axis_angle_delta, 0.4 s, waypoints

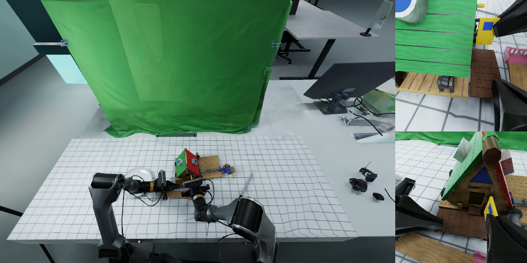R 303 3 64, 84 25 -49, 29 -96 1, 3. L 296 94 22, 21 -88 -42, -97 -23 0, 0. Camera -58 -43 899, 65 2 -76, 2 -100 -1

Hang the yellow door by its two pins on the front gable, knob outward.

right position: 0.1 -0.1 -0.6; rotation: -0.32 0.79 0.52 0.3; gripper: 0.0
left position: 0.0 0.0 0.0
